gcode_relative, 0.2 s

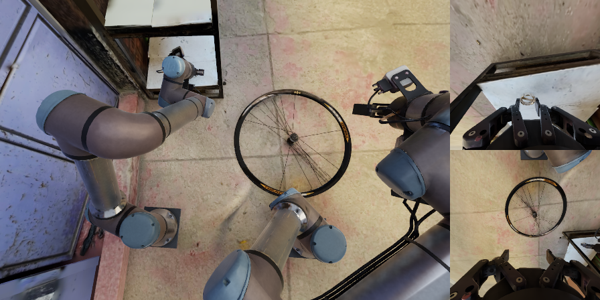R 369 -365 530, 49 0 -87, 2 100 1, 88. L 729 229 172, 55 -4 -84, 8 100 1, 38. Camera 72 -1 1083, 28 5 -96, 6 -100 -4

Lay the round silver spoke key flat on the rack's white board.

T2 G91 G1 X0.6 Y0.2 Z-4.3 A-0.1 B0.1 C-0.1 S5.5
